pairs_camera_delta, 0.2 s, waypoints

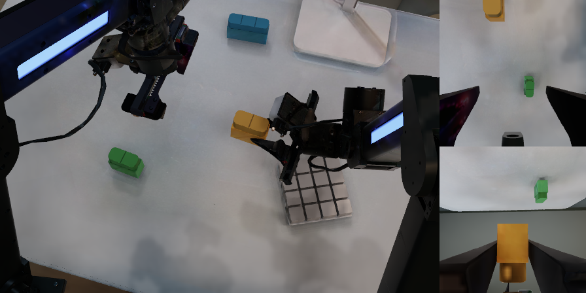R 72 -24 859, -83 -11 54, -36 86 -37, 31. L -78 -86 769, 10 42 90, -35 86 -37, 83. Camera 956, 0 -39 -92

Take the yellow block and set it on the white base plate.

R: position x=+63 y=+21 z=-10 rotation rx=+0.2 ry=-3.0 rz=-8.0 grip=-31 | L: position x=-18 y=+0 z=-12 rotation rx=-0.5 ry=+0.1 rz=+1.4 grip=+1
